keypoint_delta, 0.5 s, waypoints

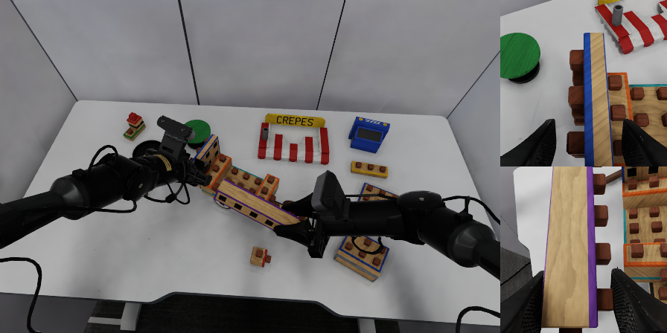R 66 518 230, -85 49 19, 33 22 92, 43. L -120 542 378, 33 71 62, 88 0 -47, 47. Camera 695, 0 83 56, 100 0 0

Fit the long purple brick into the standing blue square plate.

R500500500514509539486490461 L501501501458500523541499479
